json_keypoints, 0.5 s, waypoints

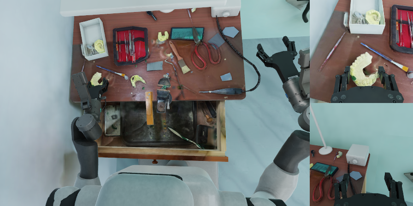R 467 -328 225, 93 26 -25, 27 -96 -1, 72. L 397 308 50, 76 19 -63, 24 -97 -1, 58. Camera 170 -70 973, 15 14 -98, 2 -99 -14
{"right": {"points": [355.0, -359.8, 254.8, 454.5, -284.0, 224.8, 479.2, -373.0, 224.3]}, "left": {"points": [306.6, 285.7, 125.8, 406.4, 270.5, 50.2, 388.1, 345.8, 50.6]}}

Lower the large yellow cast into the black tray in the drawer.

{"left": {"points": [235.8, 244.5, 108.8, 342.4, 240.8, 44.6, 324.1, 304.6, 45.0]}}
